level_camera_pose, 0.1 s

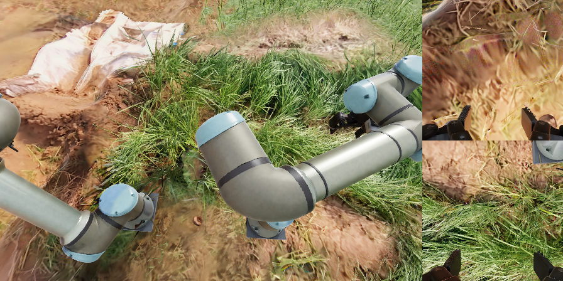R 499 664 394, 1 100 0, -99 1 14, 87. L -927 902 406, 25 95 -18, -55 -1 -83, 64. Camera 1142, 1 88 48, 100 -1 0
R625666349501600500401501514087 L268726351525595482445499417064

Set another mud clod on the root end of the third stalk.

R625666348501600500401501514088 L254735342524595483444499417064
